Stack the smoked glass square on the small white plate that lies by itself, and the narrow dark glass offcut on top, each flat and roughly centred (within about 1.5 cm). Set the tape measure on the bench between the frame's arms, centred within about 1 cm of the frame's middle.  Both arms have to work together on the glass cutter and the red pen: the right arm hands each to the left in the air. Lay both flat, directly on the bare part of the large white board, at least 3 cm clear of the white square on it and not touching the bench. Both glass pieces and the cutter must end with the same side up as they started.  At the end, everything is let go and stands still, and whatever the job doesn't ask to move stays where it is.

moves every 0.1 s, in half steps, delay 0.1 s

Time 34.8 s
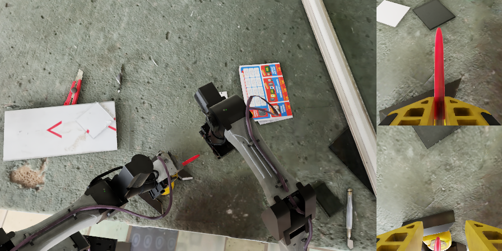C571 R520735314495600497559501419038 L490739297566564540552500415009

R544522555535458473540 L409516498499476504492
R542524557537458475538 L411520512497472505492
R543524561539460475517 L410520520497468505492
R541524561539460475509 L411522528497466505492
R537518566539462477500 L411522528499466504492
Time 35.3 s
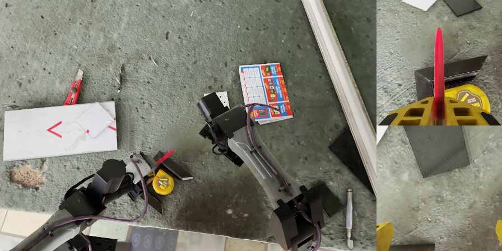C571 R528741317509599511578500437094 L473739299559563551566500425009

R533514564537464479500 L413520530499466504492
R529510563536468481500 L413518530498468502492
R526508559534472483500 L415516530498468502492
R524506557532476486500 L417518527498470502492
R521504554527484488500 L423518525500474502492
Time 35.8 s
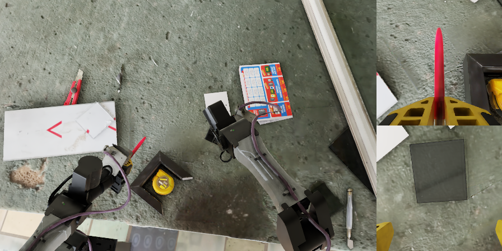C571 R535746322516595527589499454094 L455742306544562565583500444009

R519502552521490491500 L423516525500474502492
R512496545517494494500 L425512528502476500492
R509496533514496496500 L426506532504476499492
R505500525512498496500 L426506534506476499492
R505500522510500497500 L428508532504476499492
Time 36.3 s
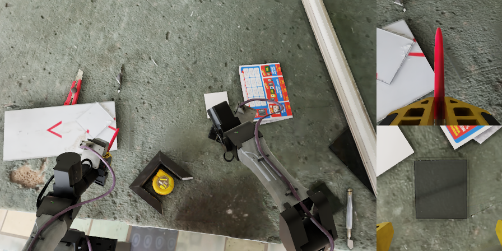C571 R537747326516592535592499460094 L438745312528563572593500464009

R505498522510500497500 L428508532504476499492
R505496522510500497500 L426506534506474501492
R504496518508502497500 L424504537506474501492
R504500512 L423502539508474501492
R503502506 L421502539508472501492
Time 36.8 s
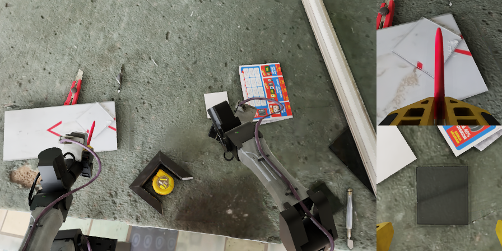C571 R537746328517591538592499460094 L422748318513563577599499484009

R501502504 L421496543508472501492
L421490545510474501492
R500504500 L422484547510474503492
R500504500 L441476542512480502492
R500504500 L449476539512484502492
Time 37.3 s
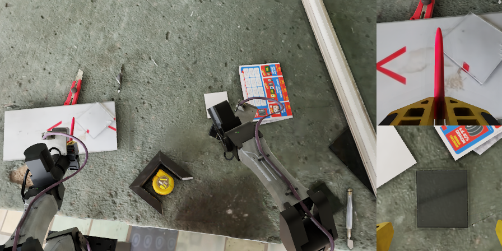C571 R537746329518590539592499460094 L407752322500563577600499501009

L450478535510486503492
R498504500 L450484531508486503492
R498504500 L458484530506490503492
R498504500 L463484527506492503492
L467484525506494503492
